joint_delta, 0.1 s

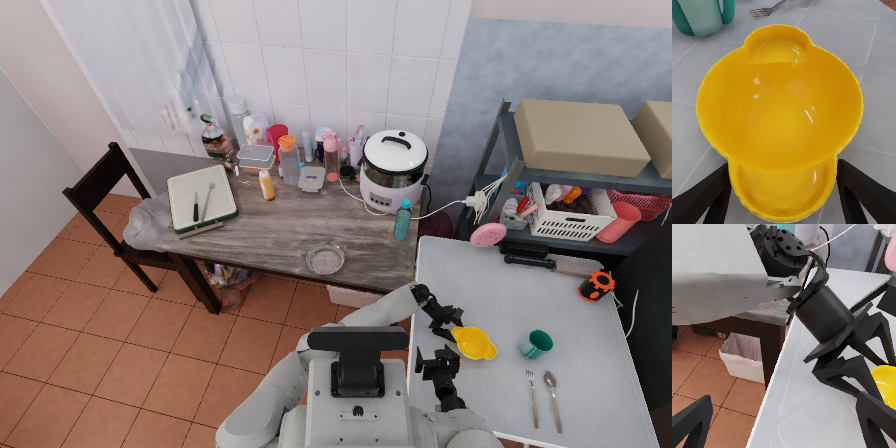R joints 52 -3 -10 143 -7 -20 7, 323 -263 155, 95 6 -31, 6 -100 0, 89. L joints 43 -8 -68 -55 8 4 69, 418 -389 51, -52 -68 -52, -80 60 1, 65. Camera -96 19 1324, 63 3 -77, 1 -100 -3

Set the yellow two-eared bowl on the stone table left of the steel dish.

L501497500501500502500499
